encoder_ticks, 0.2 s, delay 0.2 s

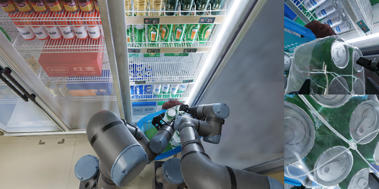R joints -103 -78 -145 -27 113 -164, 357 -317 15, 38 32 -87, 33 83 45, 88. L joints -140 -109 -140 31 105 -84, 303 -247 27, 69 -42 -59, 32 -55 77, 88. Camera -135 -36 984, 54 0 -84, 3 -100 2
880,1156,394,1737,3336,181,88,459,808,455,2404,3240,1096,88

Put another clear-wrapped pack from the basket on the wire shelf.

875,1199,447,1651,3391,181,88,463,898,485,2291,3272,1138,87
